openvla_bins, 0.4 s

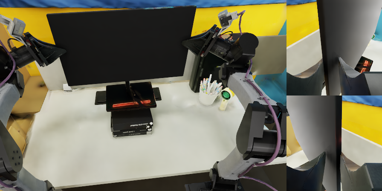R 163 -205 681, -84 -52 15, 47 -56 69, 24. L -299 -168 653, 77 -56 32, 62 52 -59, 23. Camera 772, 0 -73 -69

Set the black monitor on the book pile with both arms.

129 133 121 130 128 129 0 129 134 123 130 129 128 0
